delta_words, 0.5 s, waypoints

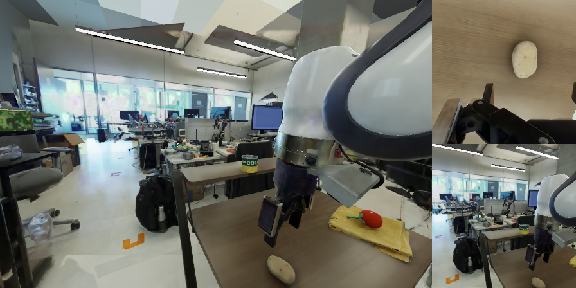R 149 243 283, -5 100 5, -81 -1 -58, 89. Camera 340, 1 18 98, 100 -3 0

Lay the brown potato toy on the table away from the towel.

R right 1 up 2 near 1 tipaway 0 open 1
